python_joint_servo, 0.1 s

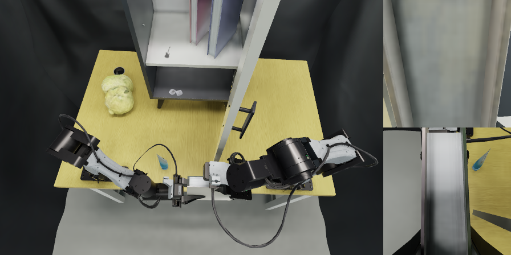R joints 110 95 125 -88 10 15, -95 -59 352, -1 54 -84, 100 3 1, 32. L joints -113 90 30 68 -25 5, -96 -13 239, 4 -99 13, -100 -4 -2, 31. Camera -232 18 997, 43 1 -90, 4 -100 1
right.servo_j([1.922, 1.661, 2.173, -1.539, 0.172, 0.269])
right.gripper.move(0.032)
left.servo_j([-1.964, 1.571, 0.526, 1.185, -0.429, 0.085])
left.gripper.move(0.031)

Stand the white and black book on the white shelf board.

right.servo_j([1.923, 1.667, 2.177, -1.546, 0.172, 0.269])
right.gripper.move(0.066)
left.servo_j([-1.964, 1.573, 0.528, 1.210, -0.429, 0.087])
left.gripper.move(0.000)
